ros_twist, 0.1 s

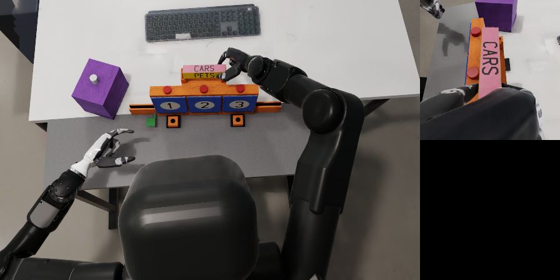R 561 -52 215, -8 73 -68, 99 -2 -14, 28, tips -22 91 167, -23 139 175, -27 102 120, -46 104 116, -64 103 111. L 358 199 166, 8 -99 -15, 100 8 0, 69, tips -7 76 167, -7 159 176, 7 100 122, 26 105 118, 44 108 116. Camera 55 -34 1146, 31 1 -95, -2 -100 -2

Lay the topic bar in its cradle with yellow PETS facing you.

right_twist: {linear: {x: 0.008, y: 0.023, z: -0.002}, angular: {x: 0.00, y: 0.00, z: 0.00}}
right_gripper: {position: 0.000}
right_thumb: {thumb_x: 0.000, thumb_y: 0.000, thumb_z: 0.000}
right_index: {index_x: 0.000, index_y: 0.000, index_z: 0.000}
right_middle: {middle_x: 0.000, middle_y: 0.000, middle_z: 0.000}
right_ring: {ring_x: 0.000, ring_y: 0.000, ring_z: 0.000}
right_little: {little_x: 0.000, little_y: 0.000, little_z: 0.000}
left_twist: {linear: {x: 0.000, y: 0.000, z: 0.000}, angular: {x: 0.00, y: 0.00, z: 0.00}}
left_gripper: {position: 0.075}
left_thumb: {thumb_x: 0.000, thumb_y: 0.000, thumb_z: 0.000}
left_index: {index_x: 0.000, index_y: 0.000, index_z: 0.000}
left_middle: {middle_x: 0.000, middle_y: 0.000, middle_z: 0.000}
left_ring: {ring_x: 0.000, ring_y: 0.000, ring_z: 0.000}
left_little: {little_x: 0.000, little_y: 0.000, little_z: 0.000}
